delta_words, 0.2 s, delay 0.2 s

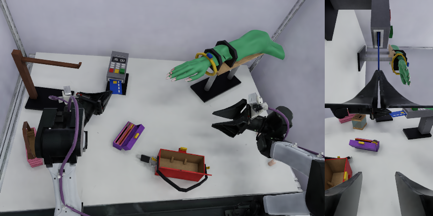R 318 654 456, -98 -3 20, 20 1 98, 50. L -78 736 581, 28 1 96, 0 -100 1, 2. Camera 859, 15 80 58, 98 -18 0

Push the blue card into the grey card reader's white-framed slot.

R tipaway 0 close 1 L left 6 away 10 cw 8 close 2
